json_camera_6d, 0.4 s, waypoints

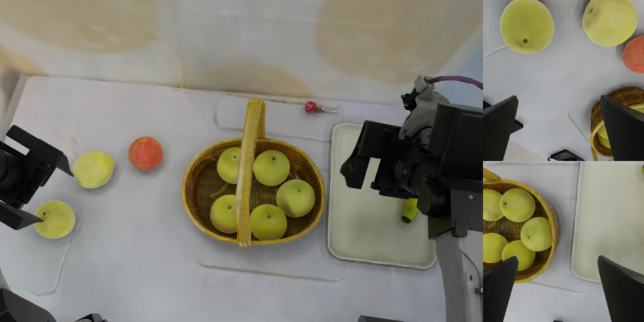R 209 15 707, -20 -28 94, 96 15 25, 84. L -326 56 737, -4 22 97, 49 -85 21, 86. Camera 864, 2 -40 -92
{"right": {"position": [0.209, 0.015, 0.707], "rotation": [0.214, -0.947, -0.239, 0.956, 0.152, 0.252], "gripper": 0.084}, "left": {"position": [-0.326, 0.056, 0.737], "rotation": [-0.872, -0.484, 0.073, 0.487, -0.848, 0.210], "gripper": 0.086}}

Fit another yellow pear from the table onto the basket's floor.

{"right": {"position": [0.214, 0.012, 0.682], "rotation": [-0.079, -0.900, -0.428, 0.889, -0.258, 0.377], "gripper": 0.085}, "left": {"position": [-0.354, 0.066, 0.751], "rotation": [-0.967, -0.253, 0.044, 0.250, -0.889, 0.383], "gripper": 0.086}}
